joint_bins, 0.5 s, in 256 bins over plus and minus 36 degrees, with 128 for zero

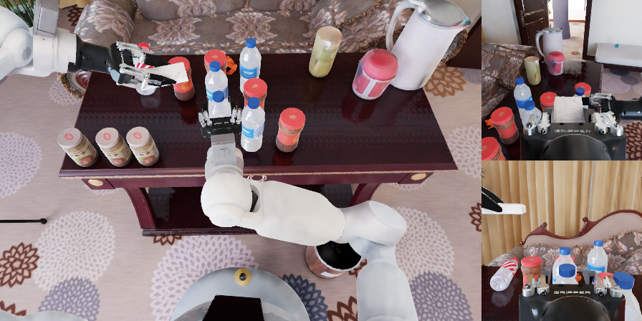R joints -8 76 -37 116 72 -27 83, 569 81 198, 97 17 -17, 17 -99 1, 55. L joints 94 38 -56 -86 -97 9 59, 545 178 303, 29 -81 -51, -94 -34 -1, 50. Camera 74 -1 764, 49 3 -87, 5 -100 0

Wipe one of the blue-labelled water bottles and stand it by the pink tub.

136 126 123 120 132 136 123 126 128 128 128 128 128 128 128 17
